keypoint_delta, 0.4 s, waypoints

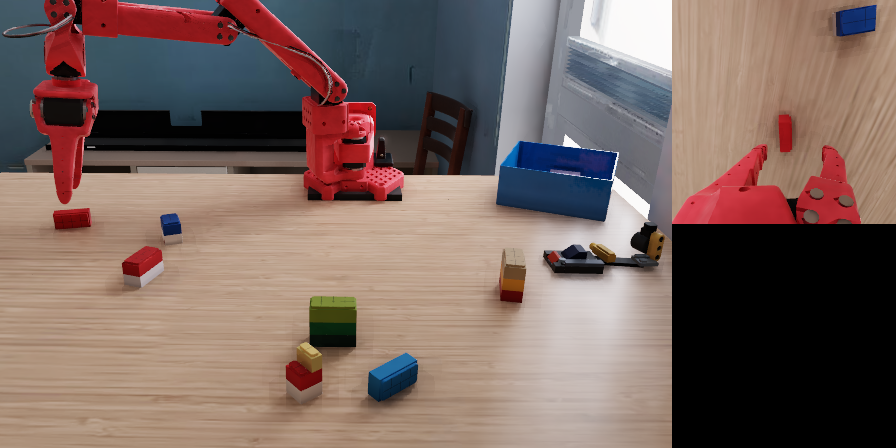R -246 199 561, -10 99 -3, 20 -1 -98, 41. Camera 245, 0 40 92, 100 0 0

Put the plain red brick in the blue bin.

R499515500500499488495499510
